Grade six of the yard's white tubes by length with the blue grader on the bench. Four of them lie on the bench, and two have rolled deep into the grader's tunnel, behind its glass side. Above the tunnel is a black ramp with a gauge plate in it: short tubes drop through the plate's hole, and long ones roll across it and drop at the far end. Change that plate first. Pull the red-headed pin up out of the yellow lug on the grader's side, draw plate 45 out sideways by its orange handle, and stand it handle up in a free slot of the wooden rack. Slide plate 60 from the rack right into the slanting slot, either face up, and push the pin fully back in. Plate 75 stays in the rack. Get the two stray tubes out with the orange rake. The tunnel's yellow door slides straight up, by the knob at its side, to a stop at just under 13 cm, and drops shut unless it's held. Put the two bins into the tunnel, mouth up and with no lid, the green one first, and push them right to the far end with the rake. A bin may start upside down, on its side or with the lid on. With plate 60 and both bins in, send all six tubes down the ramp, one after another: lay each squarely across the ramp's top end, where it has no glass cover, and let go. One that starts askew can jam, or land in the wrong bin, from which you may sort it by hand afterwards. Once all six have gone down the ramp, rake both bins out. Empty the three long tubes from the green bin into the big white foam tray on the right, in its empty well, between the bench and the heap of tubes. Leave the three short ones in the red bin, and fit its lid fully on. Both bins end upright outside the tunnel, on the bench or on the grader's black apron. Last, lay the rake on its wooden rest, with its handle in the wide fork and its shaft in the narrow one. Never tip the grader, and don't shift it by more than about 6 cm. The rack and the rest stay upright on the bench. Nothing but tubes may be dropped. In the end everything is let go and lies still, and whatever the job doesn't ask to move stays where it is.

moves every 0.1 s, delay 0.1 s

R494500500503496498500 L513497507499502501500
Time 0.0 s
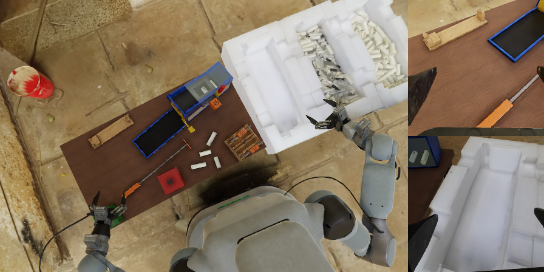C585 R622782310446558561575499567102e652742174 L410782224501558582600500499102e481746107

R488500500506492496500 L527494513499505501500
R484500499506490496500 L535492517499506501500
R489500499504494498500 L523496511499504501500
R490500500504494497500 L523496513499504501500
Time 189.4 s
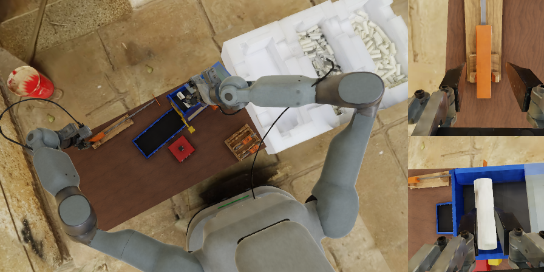C585 R484772316441580510569543558019e610672298 L375813279517598511556500417043e414701207

hold
hold
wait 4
R501506501 L502509501
R501512501 L503518502
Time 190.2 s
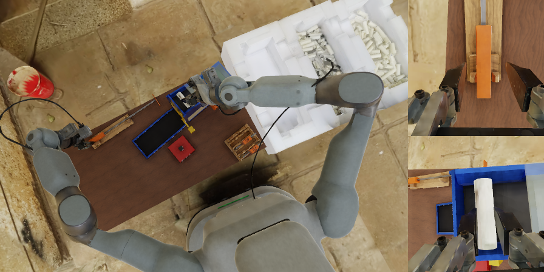C585 R484772316441580510569543558019e610674298 L374814279517598511556500417043e414701208

R500512500 L505523503
R500509500e502513502 L504523504
R499504499500500500514e503512501 L503523504
R500502499500500500511 L503523504
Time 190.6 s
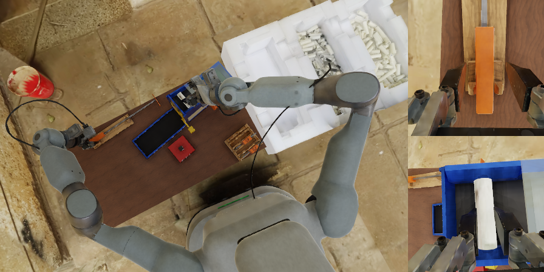C585 R484776316441580510569543558019e610677299 L376822279517598511556500417043e416707211

R499499499500500501509 L502513503501499500460
L500504501501499500460
L500500501500500500468
R498500499 L501500502500500500481
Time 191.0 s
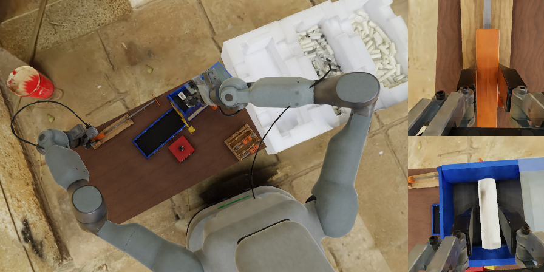C585 R485777317441580510569543558028e611678299 L376827280517598512556500417020e418710213

R498500499 L501500502500500500481
L501500501500500500481
R511484495501499499500 L502485500
R524468491501498499500 L503471500
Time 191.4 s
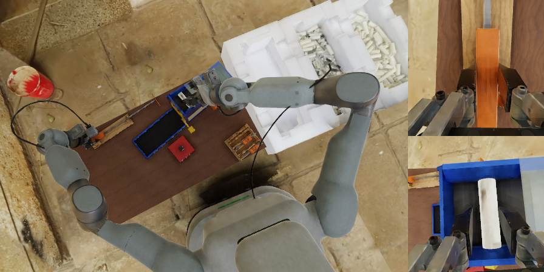C585 R485776316441580510569543558028e612678298 L376826280517598511556500417020e417709212

R522474484503495497500 L512470493501499499490
R514490478504492495500e511496496 L524478485501499499490
R511499473504490494500e504499498 L530484479500499498490e483480452
R510499477504491494500 L534487481501500498490e488488454
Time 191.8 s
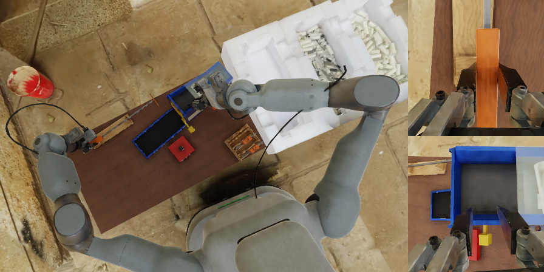C585 R493768310445583509566537565028e619673295 L379816274515598511560500420020e411698199

R509499477505491494500 L535488482502499498490
R509500477505491494500 L534490479501499498490
R506501484503495496500 L524493489
R502500493509485497500 L522494488
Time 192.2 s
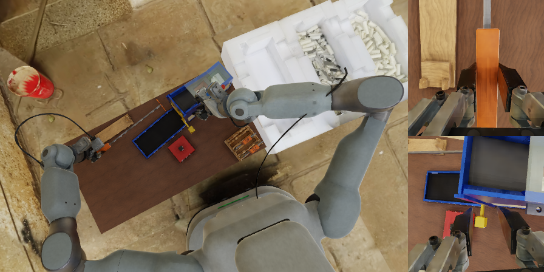C585 R496768302450586509561528574028e619671295 L390812265517598513562499422020e408694182

R501501499515473497500 L524491483501499500490
R501501498517469496500 L528490476
R502501499510483497500e492483497 L522493488
R501501498510482498500e490478496 L522492489501500500490
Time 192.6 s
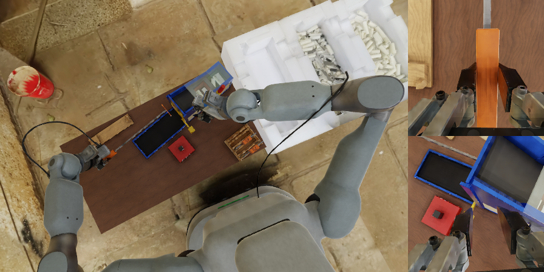C585 R496768301450586509533509594028e618668294 L397810257517598513563499423020e408692171

R501501500515473497500 L523490482
R503502499517470496500 L529489477500499499490e505504462
R502501500510483497500 L521493489e503505478
R501501499513476497500e486475493 L511496500
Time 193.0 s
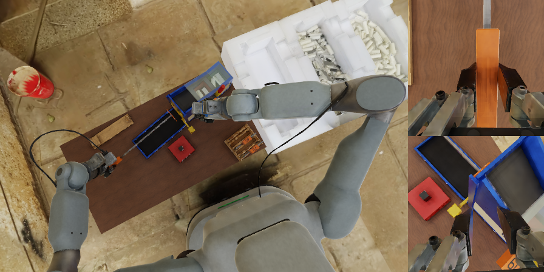C585 R496768301450586509498489599028e614661293 L405806249516598513565500424020e409692160

R501501499522459495500e481468491 L504499502
R504501501527454494500 L502499501
R503501502527454495500 L502499501
R503501499526454494500
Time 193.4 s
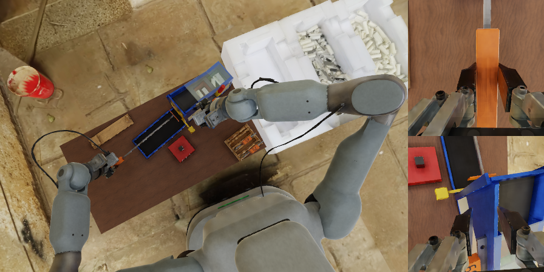C585 R496768301450586509445461574028e608652290 L406806249517598513565499424020e409693159

R503501500526454494500e491489495
R502501501526454495500e496494497
R501501500525455495500
R500513494519469492500
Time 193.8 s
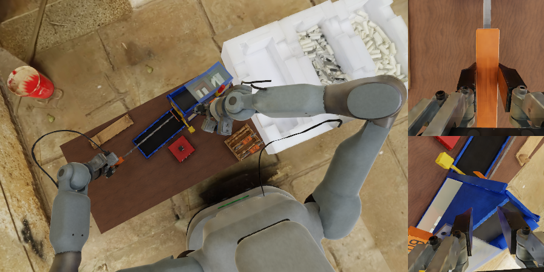C585 R496768301451587508413450502028e603647288 L407806250517598513565500424020e409693159

R499526488512483490500e469502504
R498533483510486490507e466510508
R497533482509486490507
R497532482509487489509
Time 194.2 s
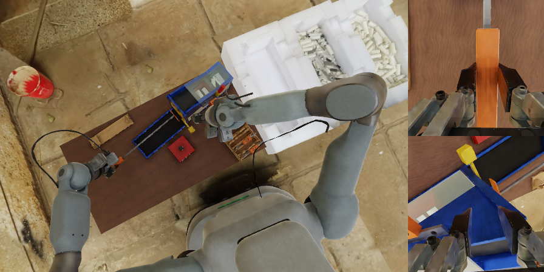C585 R495778296460591512412465468032e591647289 L407806250517598513565500424020e409693159

R498533484510487489505e463519507
R498530486510488490506e472526510
R497526486507491493500
R496520488506492494500
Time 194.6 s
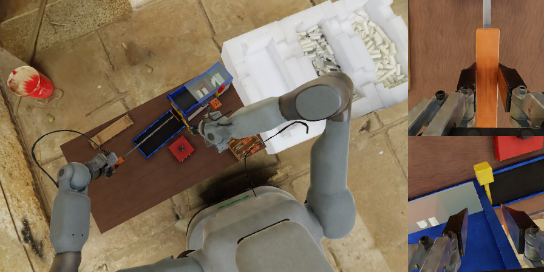C585 R495790290470594519416484449040e577653291 L407806250517598513565500424020e409693159

R499511495503495496500e496519508
R499509497503496497505e505524512
R499510496503497497505
R498510492502496497500
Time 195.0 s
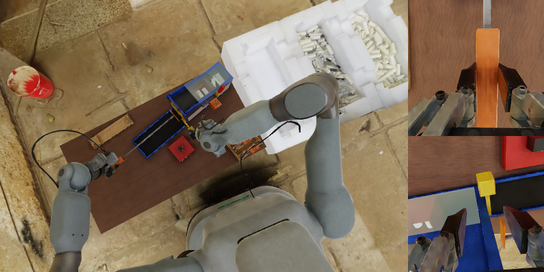C585 R494795288475594523419492441044e573660294 L407806250517598513565500424020e409693159

R498508496502497498500e501520507
R500507499502498498500e507525510
R500507495501499498500
R499505496501498498500
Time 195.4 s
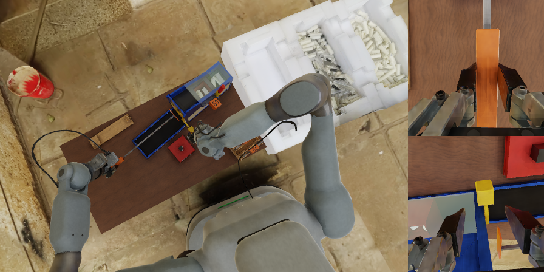C585 R494799287477594524422497438046e572667296 L407806250517598514565500424020e409693159

R498505497502498499500e503518506
R499505499502498499500e507523508
R501505496
hold
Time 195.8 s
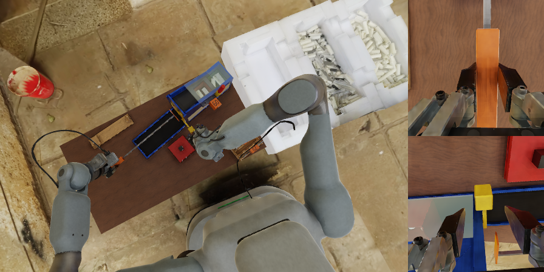C585 R494801285478594526423500436046e573673297 L407806250517598514565500424020e409693159

Re502505502
Re502505501
hold
hold
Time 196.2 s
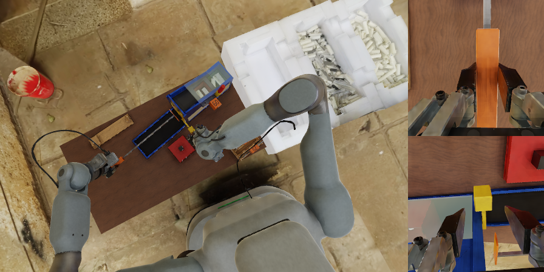C585 R493801285478594526423500436046e573674298 L407806250517598514565500424020e409693159

hold
R498511503
R496522506
R495529506e499535505
R495529507e503541506
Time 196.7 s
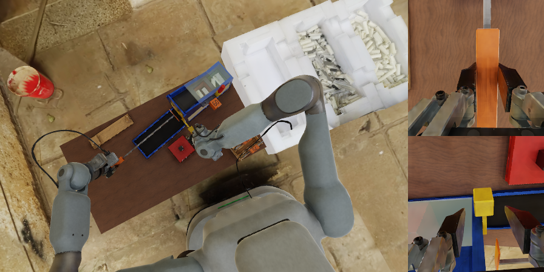C585 R492806287478594526424500435046e572678298 L407806250517598514565500424020e409693159

R498519503499501499460
R499506501500500499460
R498499500500500500465
R500500501500500500477
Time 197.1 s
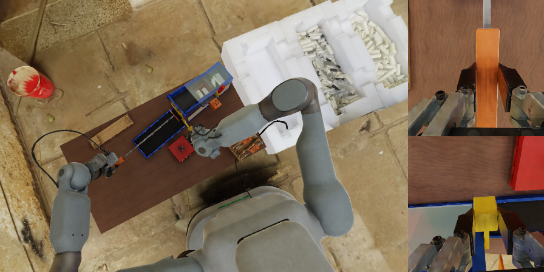C585 R491812288478594526424500435024e573686300 L407806250517598514565500424020e409693159

R500500501500500500477
R500500500500500500477
R500479500
R500458500
R500447500e523483502
R500448500e525489503
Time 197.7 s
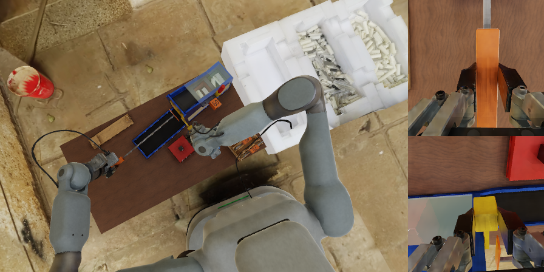C585 R491802288478594526424500436024e576681300 L407806250517598514565500424020e409693159

R499449500
R500448500
R500468500
R500489500e505502501
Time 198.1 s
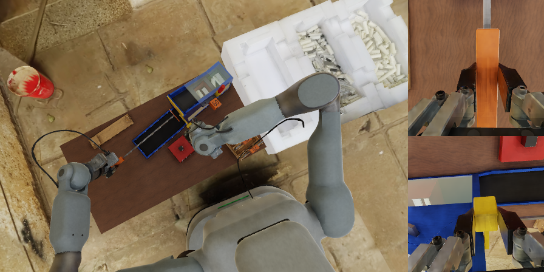C585 R491782288478594526424500436024e583675300 L407806250517598514565500424020e409693159

Re502508502
hold
hold
hold
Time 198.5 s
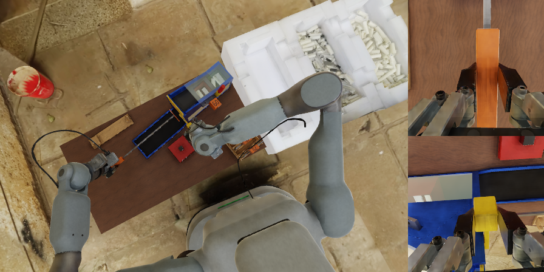C585 R491781288478594526424500435024e585675300 L407806250517598514565500424020e409693160

L511500509
L523500519
L531500526
L521501516
L520502516
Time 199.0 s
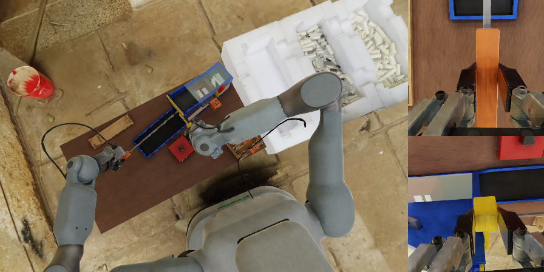C585 R491781288478594526424500435024e585675300 L415805257517598514565500424020e408693165

L524502520
L531500525
L521501516
L520501516e500507514
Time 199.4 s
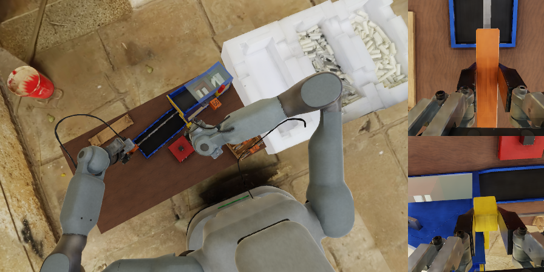C585 R491781288478594526424500435024e585675300 L424806264517598514565500424020e407694172

L524502519e500508518
L531500525
L521501516
L520501516
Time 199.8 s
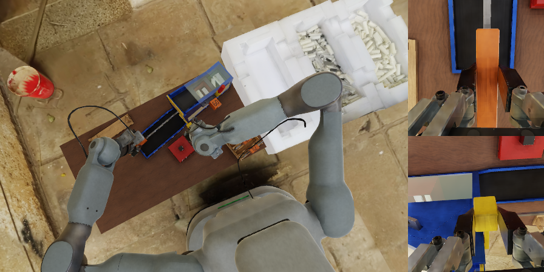C585 R491781288478594526424500435024e585675300 L433806272517598514565500424020e408696180

L523502520
L529501525
L518501517
L518502516
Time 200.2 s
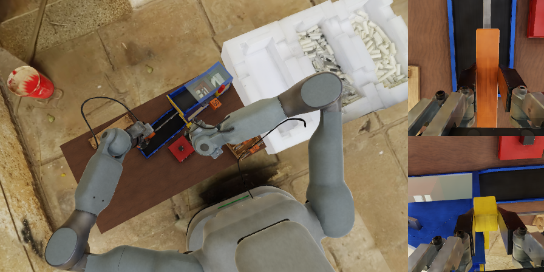C585 R491781288478594526424500435024e585675300 L442806280517598513564500423020e409697189

L522502520e506489531
L520501517e506485528
L506506509
L503512506
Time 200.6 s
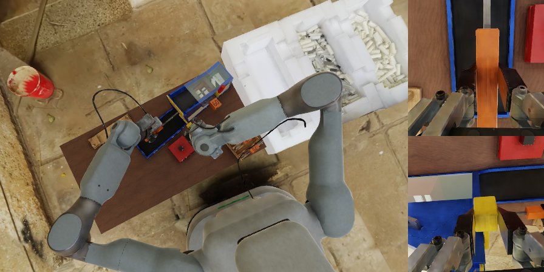C585 R491781288478594526424500435024e585675300 L450806286517598514564500423020e411695198

L504517503
L501518501e503498511
L495512496e501491505
L488505492
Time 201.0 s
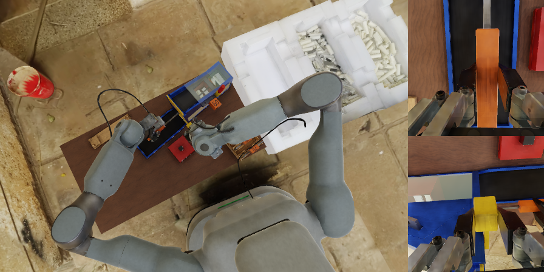C585 R491781288478594526424500435024e585675300 L452812287517598514564499423020e411695201

L483501490
L484501487
L479501481e495489483
L473501476e495487479
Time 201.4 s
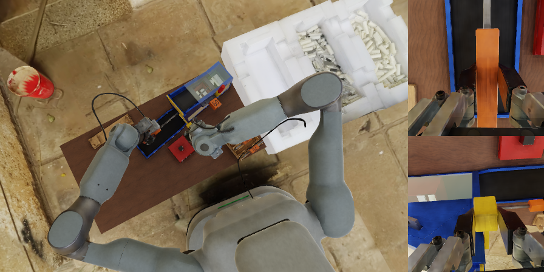C585 R491781288478594526424500435024e585675300 L446812283517598514564500423020e410693197

L477501480
L478501481
L476501478
L477502480
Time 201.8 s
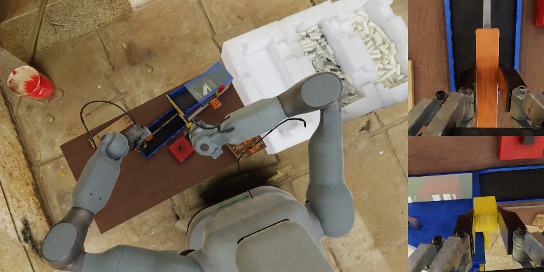C585 R491781288478594526424500435024e585675300 L437812275517598514564500423020e409690190

L479501481
L476500479
L477502481
L477502481
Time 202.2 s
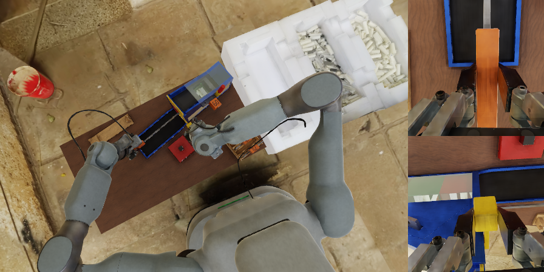C585 R491781288478594526424500435024e585675300 L428812267517598514564500423020e408689181

L474500479
L476501480
L476502481
L474501479
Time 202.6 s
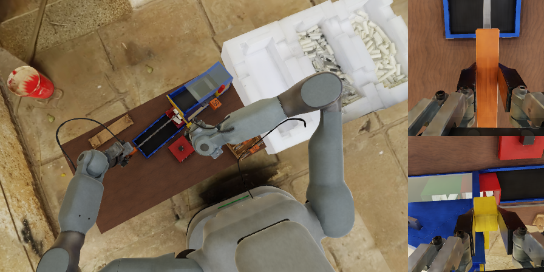C585 R491781288478594526424500435024e585675300 L419812260517598514564500423020e407689174

L475502481
L476501481
L473500479
L475501480
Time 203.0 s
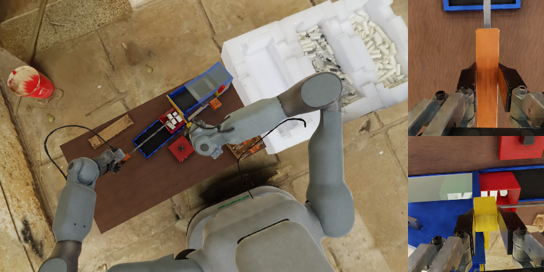C585 R491781288478594526424500435024e585675300 L410812253517598514564500423020e408689167

L475502480e502506481
L474501479e503507480
L477502481
L477501481
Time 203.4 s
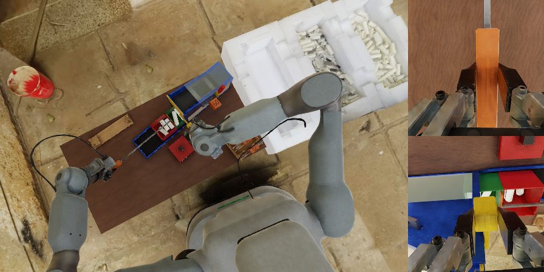C585 R491781288478594526424500435024e585675300 L401812245517598514564500423020e409691160

L477501481
L475501481
L485501489
L488501490
